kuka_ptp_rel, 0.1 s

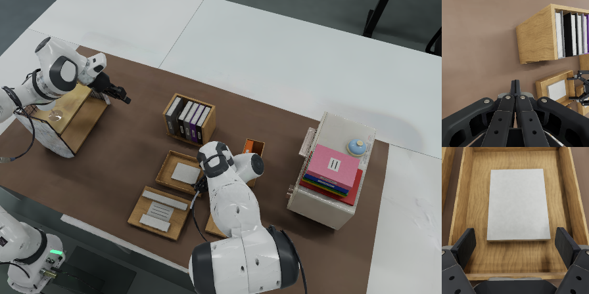R joints 27 13 0 -130 69 140 -120, 465 -48 29, -4 67 -74, 100 4 -1, 87. L joints -19 -3 12 -121 -38 128 23, 591 292 202, 22 -50 -84, -14 -87 48, 1. Camera 5 -341 1189, 46 19 -87, 38 -93 0

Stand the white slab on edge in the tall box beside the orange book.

R: GRIP(87.6)
L: GRIP(1.3)
